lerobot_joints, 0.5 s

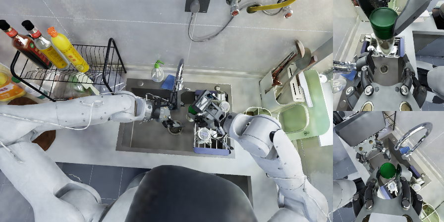R joints -18 -48 43 -116 -7 -3 67, 414 -2 328, 30 76 -57, 93 -37 0, 44. L joints 146 33 -142 -118 3 -16 -4, 397 33 259, 25 -85 -46, -96 -29 0, 74. Camera 185 38 931, 31 9 -95, 28 -96 0
{"right_j1.pos": -18.0, "right_j2.pos": -48.0, "right_j3.pos": 43.0, "right_j4.pos": -115.9, "right_j5.pos": -7.1, "right_j6.pos": -3.4, "right_j7.pos": 66.6, "right_grip.pos": 36, "left_j1.pos": 146.2, "left_j2.pos": 33.1, "left_j3.pos": -142.1, "left_j4.pos": -118.2, "left_j5.pos": 2.7, "left_j6.pos": -16.4, "left_j7.pos": -3.8, "left_grip.pos": 61}

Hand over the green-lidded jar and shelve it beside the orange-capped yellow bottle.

{"right_j1.pos": -17.4, "right_j2.pos": -50.1, "right_j3.pos": 41.8, "right_j4.pos": -116.4, "right_j5.pos": -8.4, "right_j6.pos": -1.4, "right_j7.pos": 66.6, "right_grip.pos": 0, "left_j1.pos": 146.8, "left_j2.pos": 34.6, "left_j3.pos": -142.7, "left_j4.pos": -117.5, "left_j5.pos": 1.9, "left_j6.pos": -15.4, "left_j7.pos": -3.6, "left_grip.pos": 62}
